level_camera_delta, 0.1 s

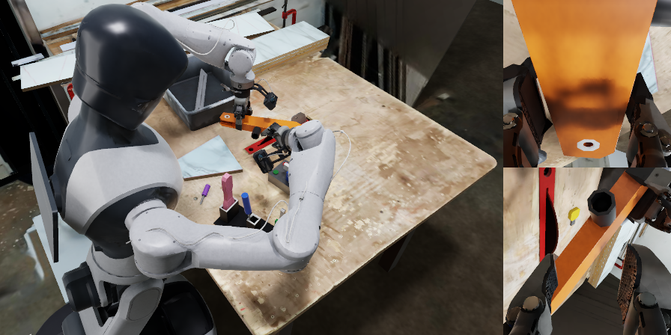R 57 831 919, -46 57 68, -50 -80 33, 49. L -41 869 1042, -4 99 -10, -16 -10 -98, 60. Camera 1037, 0 73 69, 100 0 0

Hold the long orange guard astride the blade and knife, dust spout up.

R493500511500491491499 L518500497500509501459
